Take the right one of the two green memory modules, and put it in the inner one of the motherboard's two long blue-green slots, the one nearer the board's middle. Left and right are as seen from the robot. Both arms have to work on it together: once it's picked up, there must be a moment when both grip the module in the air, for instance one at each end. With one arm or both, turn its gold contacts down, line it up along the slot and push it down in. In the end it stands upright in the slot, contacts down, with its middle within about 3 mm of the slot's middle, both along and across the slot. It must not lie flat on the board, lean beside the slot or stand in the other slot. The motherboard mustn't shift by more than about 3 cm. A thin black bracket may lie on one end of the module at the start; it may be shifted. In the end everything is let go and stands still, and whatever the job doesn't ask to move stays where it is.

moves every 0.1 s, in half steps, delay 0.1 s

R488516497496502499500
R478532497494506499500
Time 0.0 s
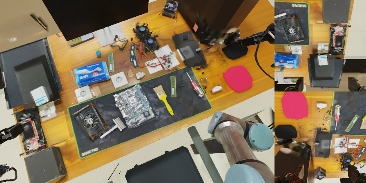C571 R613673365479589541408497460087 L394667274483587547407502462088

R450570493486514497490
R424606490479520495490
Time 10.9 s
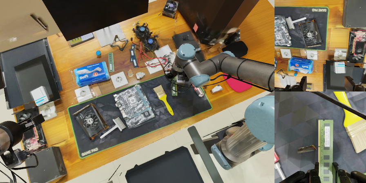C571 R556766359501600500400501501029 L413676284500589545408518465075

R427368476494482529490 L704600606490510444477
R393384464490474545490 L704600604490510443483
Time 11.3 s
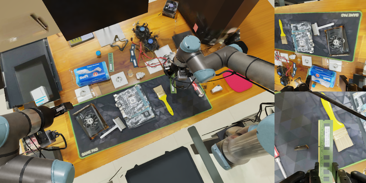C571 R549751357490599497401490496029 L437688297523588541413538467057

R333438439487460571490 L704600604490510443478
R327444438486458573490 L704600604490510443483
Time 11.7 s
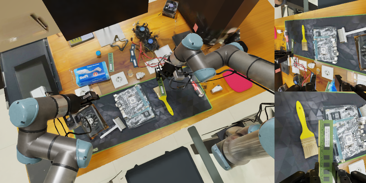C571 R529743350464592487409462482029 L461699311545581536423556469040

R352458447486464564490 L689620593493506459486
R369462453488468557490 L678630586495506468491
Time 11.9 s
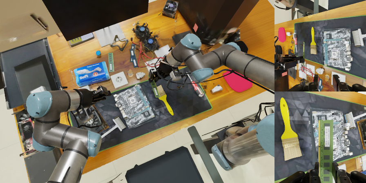C571 R519741346452585480418448476029 L473706317554577534429564469031

R399470464493476543490 L652628572496504481494
R426478474495482534490 L630622559496502489500
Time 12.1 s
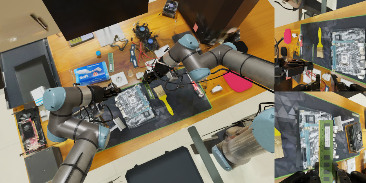C571 R511738343443578474427438472029 L484713323560573532434568469026

R452486483497488522490 L599598544497502493500
R472492490497494512490 L573574532
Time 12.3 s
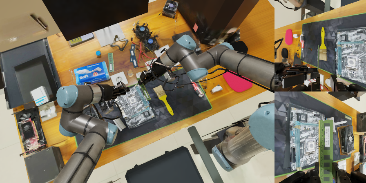C571 R506737341439573471433432470029 L492721327563571531436570469024

R485494495499496506490 L547548520
R492496498 L528528512
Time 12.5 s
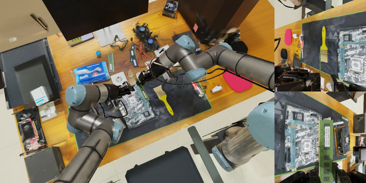C571 R504737341437571469436430469029 L497726329563571531436570469024

R496498499 L515514507
L507506504
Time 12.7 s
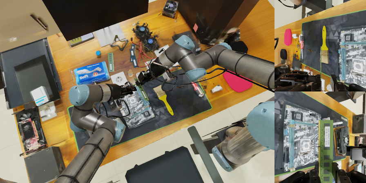C571 R503736340437571469436429469029 L499728330564571531436571469024

L503502503
hold
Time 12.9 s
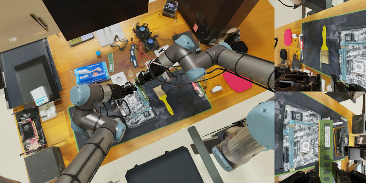C571 R503736340437571469436429469029 L500728330564571531436571469024

hold
hold
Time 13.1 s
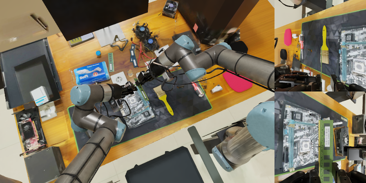C571 R503736340437571469436429469029 L500728330564571531436571469024

hold
L512504503
L525510508
L540522515
L549532519
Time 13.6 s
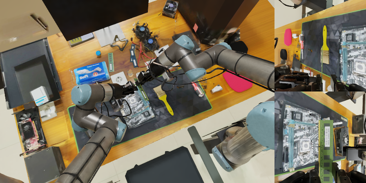C571 R503736340437571469436429469029 L501729330564571531436571469024

L545534518
L538530514
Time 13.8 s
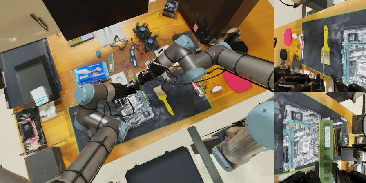C571 R503736340437571469436429469029 L504731332564571531436571469024

L525522509
L515514505
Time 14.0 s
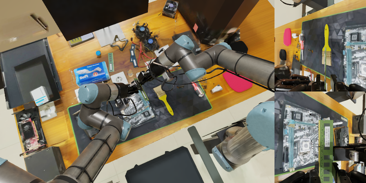C571 R503736340437571469436429469029 L506733333564571531436571469024

L507508504500500500476
L503504503500500500476
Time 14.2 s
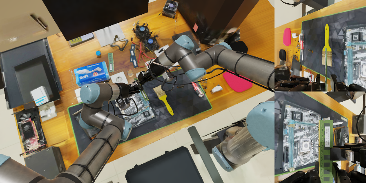C571 R503736340437571469436429469029 L508734333564571531436571469024

L500502500500500500476
hold
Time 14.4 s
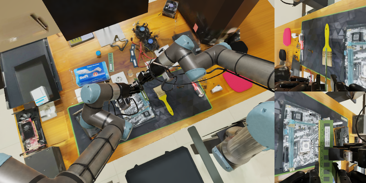C571 R503736340437571469436429469029 L508734333564571531436571469020

L498500500500500500483
hold
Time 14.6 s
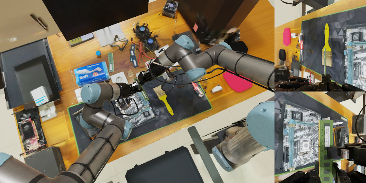C571 R503736341437571469436429469030 L508734333564571531436571469003

hold
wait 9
R500500500500500500516
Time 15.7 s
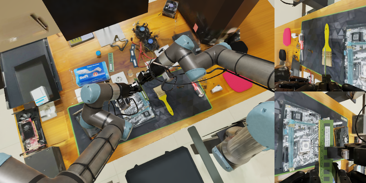C571 R503736340437571469437429469029 L508734333564571531436571469003

R500500500500500500516
R500500500500500500516
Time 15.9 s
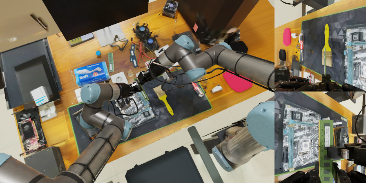C571 R503736340437571469437429469029 L508734333564571531436571469003

R500500500500500500516
R500500500500500500512
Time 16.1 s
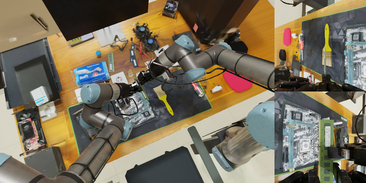C571 R503736340437571469436429469039 L508734333564571531436571469003

hold
hold
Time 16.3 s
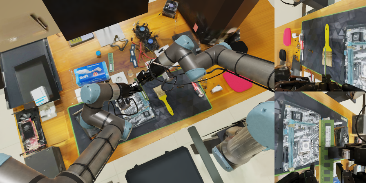C571 R503736340437571469436429469045 L508734333564571531436571469003

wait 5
R511488505
R522476511
R550446523
R574420537
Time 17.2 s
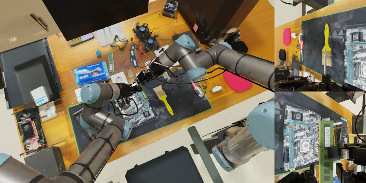C571 R504735341437571468436429469045 L508734333564571531436571469003

R599398550503500495500 L500504500496500507497
R620388561506500489500 L500510500493500515497
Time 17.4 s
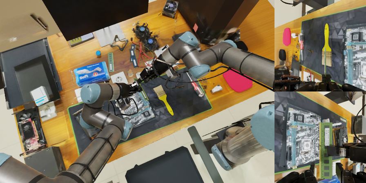C571 R508731343437571468436429469045 L508734333564571531436571469003

R637388567511500480500 L502524502484500533497
R648390571514500472500 L501536504479502549497
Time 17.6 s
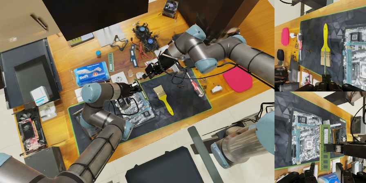C571 R515725346438572469435431469045 L508735333562573529435568468003

R651398570517500469500 L501546504472502563497
R649404569517500467500 L499552504468502573497
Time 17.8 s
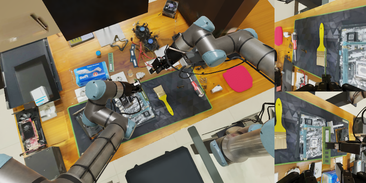C571 R523718351442576471431435467045 L508737334555580526429561465003

R632418562517500471500 L497556503465502576497
R615428554514500472500 L496560501464504580497
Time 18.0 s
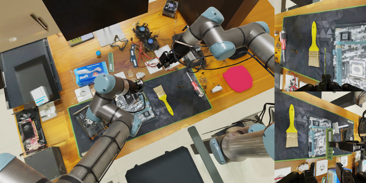C571 R532713355447581474427441465045 L508741334542588520421547461003

R588446540511500480500 L496566501464504580497
R565458529507500485500 L496570501464504578497
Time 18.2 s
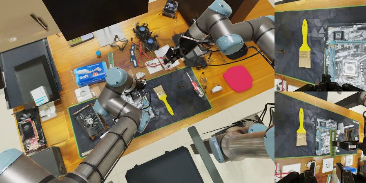C571 R540708358452585477424447463045 L508745334527595513414530459003

R541474519504500491500 L498578502469502565497
R524484511503500495500 L498584502477502550497
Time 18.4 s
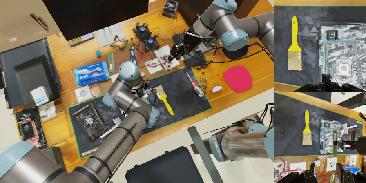C571 R544706360455587478422450462045 L508749335511599505410513458003

R513490507 L498574502484502533497
R507494504 L498562500492502519497
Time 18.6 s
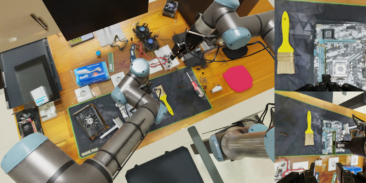C571 R546705361456587479421451462045 L508754335500600500409500458003

R503496503 L498542500496500509497
R502496500 L500526500
